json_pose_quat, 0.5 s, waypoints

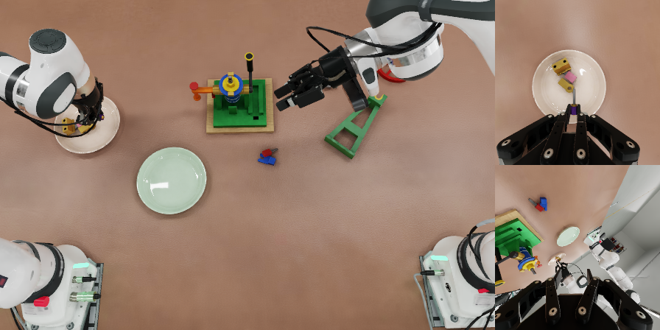R 352 -55 283, -29 86 -41, -82 0 57, 60. L 434 457 72, 4 11 -99, 97 -25 1, 17. Camera -66 13 1039, 33 1 -94, -2 -100 -2
{"right": {"position": [0.352, -0.055, 0.283], "rotation": [0.152, -0.481, 0.689, 0.520], "gripper": 0.060}, "left": {"position": [0.434, 0.457, 0.072], "rotation": [0.034, -0.790, -0.611, -0.050], "gripper": 0.017}}

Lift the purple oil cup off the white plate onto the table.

{"right": {"position": [0.353, -0.055, 0.283]}, "left": {"position": [0.445, 0.333, 0.080], "rotation": [0.192, -0.880, -0.431, 0.055], "gripper": 0.000}}
